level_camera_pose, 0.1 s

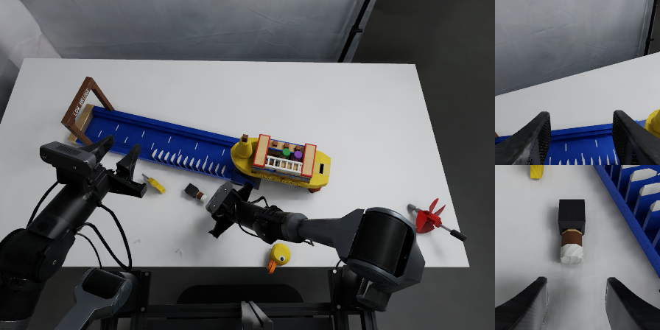R -65 801 218, -59 70 40, 56 0 83, 42. L -221 502 241, 28 33 90, 94 8 -32, 46. Camera 851, 2 92 38, 100 -2 0
R484700305441570540556500583042 L445625310528533590594508468046

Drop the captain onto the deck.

R483700304440569540555500583043
